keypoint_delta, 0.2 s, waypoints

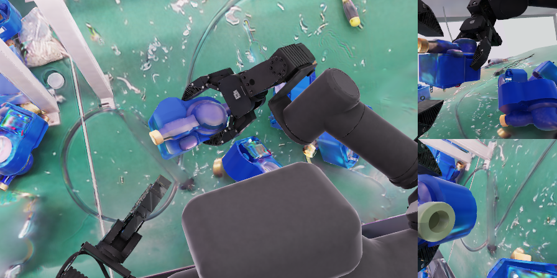R -25 994 277, -68 70 -21, 46 18 -87, 85. L -88 971 158, 53 18 83, -29 96 -2, 90. Camera 1176, 0 97 24, 100 0 0

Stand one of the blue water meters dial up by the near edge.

R497499498518505454483488526 L502500504505493501498501501
